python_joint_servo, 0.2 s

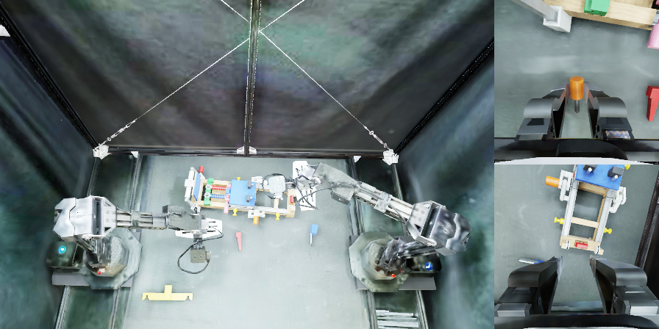R joints -30 -7 14 0 71 -37, 181 -155 213, 12 17 -98, 98 12 14, 31. L joints 11 5 33 12 51 89, 103 158 52, 16 2 -99, 7 -100 -1, 16. Camera -215 28 1236, 44 -2 -90, 1 -100 3
right.servo_j([-0.531, -0.128, 0.239, -0.002, 1.240, -0.645])
right.gripper.move(0.031)
left.servo_j([0.195, 0.095, 0.583, 0.208, 0.897, 1.549])
left.gripper.move(0.016)

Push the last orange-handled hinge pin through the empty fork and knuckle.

left.servo_j([0.193, 0.093, 0.574, 0.209, 0.900, 1.553])
left.gripper.move(0.004)
